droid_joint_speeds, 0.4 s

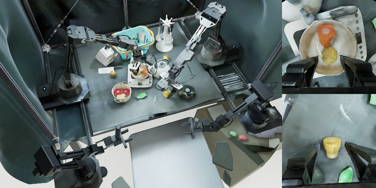R joints 26 17 24 -3 30 2, -194 -77 24, -14 29 -95, 89 46 1, 54. L joints 1 18 13 -4 55 35, 0 53 58, -5 -7 -100, -84 54 0, 49. Camera -905 315 1212, 53 -17 -83, -30 -95 0

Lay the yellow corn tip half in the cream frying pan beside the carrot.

[0.00, -0.32, 0.02, 0.02, 0.30, -0.02, 0.20, 0.06, -0.33, -0.08, 0.01, 0.41, 0.03, 0.29]
